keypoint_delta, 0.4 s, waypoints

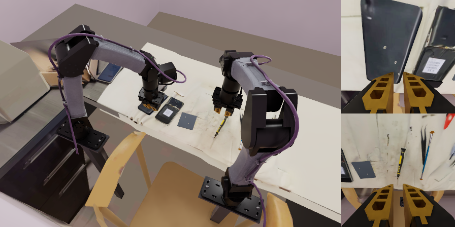R 196 683 492, 0 100 -1, 92 0 -39, 14. L -76 775 582, 0 100 0, 92 0 -40, 13. Camera 798, 0 82 58, 100 0 0

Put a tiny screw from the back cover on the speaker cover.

R500500500504500498496500502 L501502499486500506510499495
